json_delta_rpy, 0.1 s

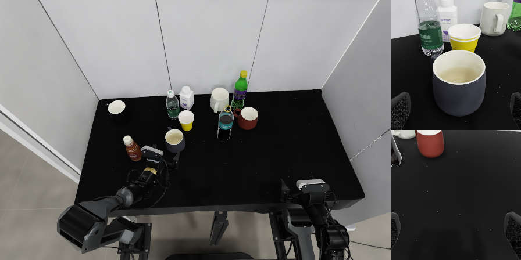R 100 -304 185, 87 -1 -49, 0 -100 3, 100. L 296 163 110, 86 -36 -37, -39 -92 0, 100. Camera -145 48 965, 53 -1 -85, -7 -100 -3

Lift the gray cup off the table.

{"left": {"position": {"x": 0.4, "y": -0.5, "z": -0.9}}}
